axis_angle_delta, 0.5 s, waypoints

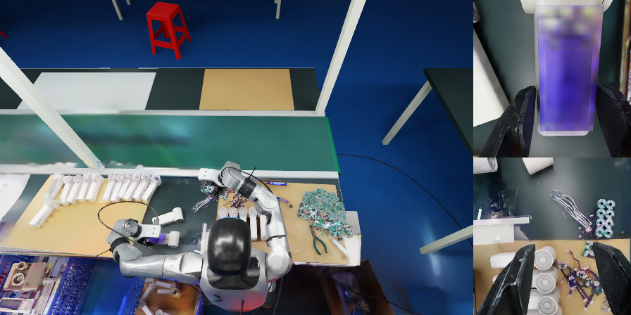R 304 99 194, -3 47 -88, 100 -7 -7, 46. L 147 346 45, 1 -40 -92, -100 1 -2, 43. Camera -150 -32 1132, 55 4 -84, 3 -100 -2

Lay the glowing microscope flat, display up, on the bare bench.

right position: 0.0 0.0 0.0; gripper: 4.6
left position: -0.6 0.9 -2.3; rotation: 0.74 0.64 0.21 2.7; gripper: 0.0
